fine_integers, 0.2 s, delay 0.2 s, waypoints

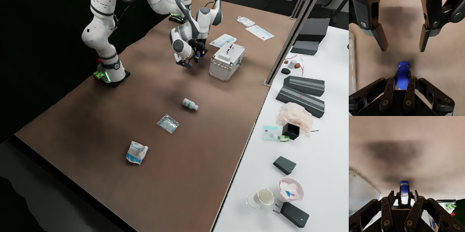R 418 -91 67, -1 73 -68, -100 0 1, 62. L 423 -13 23, 1 -4 -100, -100 1 -1, 31. Camera 860 -1137 868, -29 50 -81, 86 51 1
41788,-9131,6707,-17378,17370,7700,6242,42292,-1281,2255,21919,-22147,559,3120

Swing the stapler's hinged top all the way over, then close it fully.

41735,-9033,6676,-17475,17287,7677,6185,41896,-960,2163,21883,-22177,347,28
